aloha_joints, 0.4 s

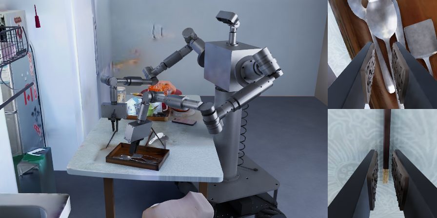R joints 143 -84 -99 -59 35 102 -40, 559 -273 24, 0 0 -100, 90 -43 0, 14. L joints 24 81 -28 -77 -56 74 -17, 553 117 61, 23 -9 -97, -81 -56 -14, 16. Camera 936 1614 847, -32 -88 -34, -94 34 0
[0.426, 1.418, -0.497, -1.346, -0.985, 1.289, -0.299, 0.21, 2.493, -1.468, -1.733, -1.031, 0.613, 1.777, -0.706, 0.18]

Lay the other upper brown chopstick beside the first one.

[0.426, 1.418, -0.497, -1.346, -0.985, 1.289, -0.299, 0.21, 2.515, -1.432, -1.769, -1.053, 0.672, 1.800, -0.941, 0.18]
